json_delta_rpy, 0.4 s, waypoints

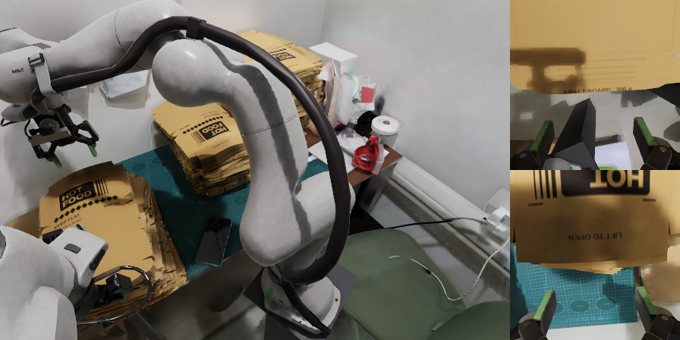R 634 -142 232, -20 6 -98, 41 91 -3, 91. L 217 49 238, 21 -7 -98, -40 -92 -2, 91. Camera -122 4 795, 42 -55 -72, -79 -61 0

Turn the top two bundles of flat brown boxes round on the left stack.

{"right": {"position": {"x": 5.2, "y": 1.2, "z": -46.7}, "rotation": {"roll": 1.9, "pitch": 1.2, "yaw": 0.3}}, "left": {"position": {"x": -1.7, "y": -9.0, "z": -49.0}, "rotation": {"roll": -0.8, "pitch": 0.9, "yaw": 0.5}}}
